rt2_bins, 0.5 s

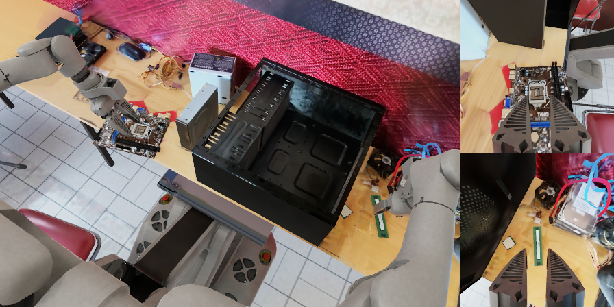R 572 -495 67, 16 7 -98, 43 -90 1, 54. L 457 341 27, 11 -39 -91, -96 -26 0, 53. Camera 51 -282 957, 45 26 -86, 50 -86 0

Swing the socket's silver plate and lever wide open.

0 128 128 128 128 128 128 139 128 120 141 181 144 129 150
